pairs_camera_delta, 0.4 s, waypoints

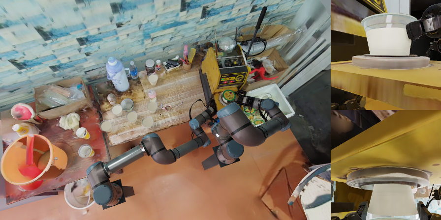R 478 -97 1430, -83 -27 49, -47 82 -34, 81. L 457 -52 1523, 81 -53 26, 59 75 -30, 78. Camera 1511, 0 -38 -93

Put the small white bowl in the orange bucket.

R: position x=+14 y=-25 z=-75 rotation rx=-0.3 ry=+0.9 rz=+0.2 grip=-19 | L: position x=-95 y=+64 z=-30 rotation rx=-3.9 ry=-4.7 rz=+2.0 grip=-1
